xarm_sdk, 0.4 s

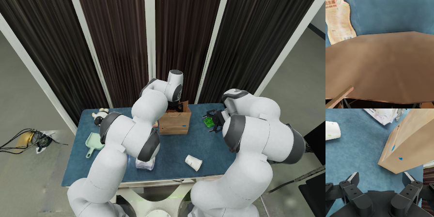R 494 -321 165, 11 65 -75, 84 34 42, 85. L 564 -91 180, -13 4 -99, -5 -100 -3, 85. Camera -116 -2 1090, 63 -3 -78, -3 -100 2
right.set_servo_cartesian([493.7, -320.8, 165.4, 150.6, -30.7, 128.2])
right.set_gripper_position(846)
left.set_servo_cartesian([564.4, -90.8, 179.8, -178.0, 7.8, -2.3])
left.set_gripper_position(850)

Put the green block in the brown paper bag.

right.set_servo_cartesian([493.7, -320.7, 165.4, 150.6, -30.6, 128.2])
right.set_gripper_position(845)
left.set_servo_cartesian([564.2, -90.5, 235.4, -178.0, 7.7, -2.3])
